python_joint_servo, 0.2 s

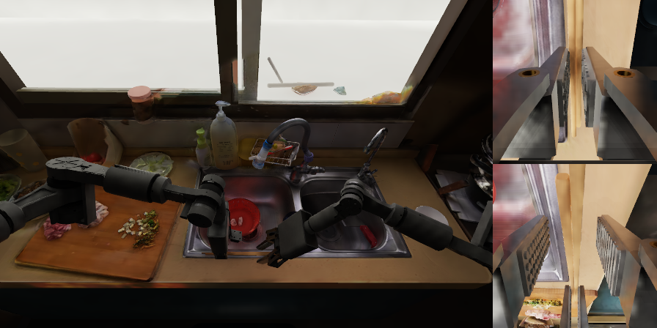R joints -69 78 51 -102 51 66 146, 348 -55 235, 1 55 -84, -100 0 0, 33. L joints 22 96 -13 -88 -63 85 -12, 348 62 246, 0 0 -100, -100 0 0, 8. Torso joints 186. Base. Camera 61 -3 938, 68 0 -73, 0 -100 1
right.servo_j([-1.204, 1.366, 0.888, -1.783, 0.892, 1.147, 2.555])
right.gripper.move(0.033)
left.servo_j([0.390, 1.669, -0.232, -1.540, -1.098, 1.489, -0.204])
left.gripper.move(0.008)
torso.move(0.186)
base.move(0.000, 0.000, 0.000)

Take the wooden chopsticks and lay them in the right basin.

right.servo_j([-1.205, 1.371, 0.885, -1.777, 0.888, 1.145, 2.553])
right.gripper.move(0.025)
left.gripper.move(0.001)
